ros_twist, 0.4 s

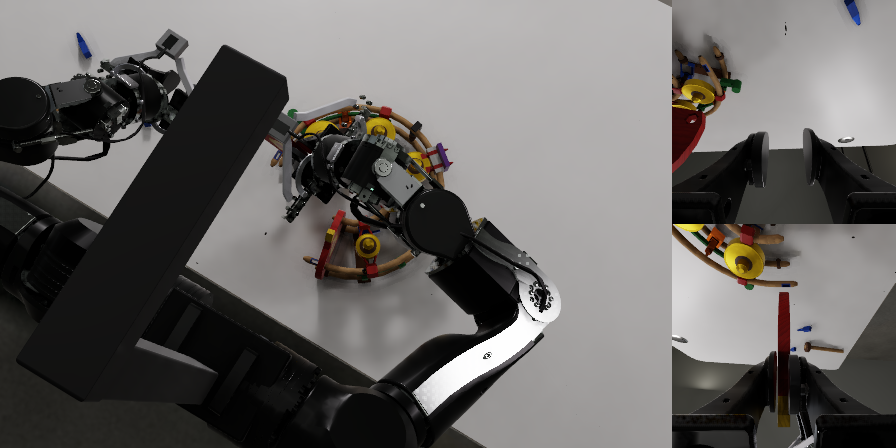R 270 95 222, 12 64 -76, -99 7 -10, 10. L 266 273 202, 57 -4 -82, 7 100 0, 32. Camera 38 -107 1193, 18 11 -98, 53 -85 0

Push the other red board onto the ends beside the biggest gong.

right_twist: {linear: {x: -0.065, y: -0.015, z: -0.005}, angular: {x: -0.36, y: 0.20, z: 0.15}}
right_gripper: {position: 0.000}
left_twist: {linear: {x: 0.000, y: 0.000, z: 0.000}, angular: {x: 0.00, y: 0.00, z: 0.00}}
left_gripper: {position: 0.032}
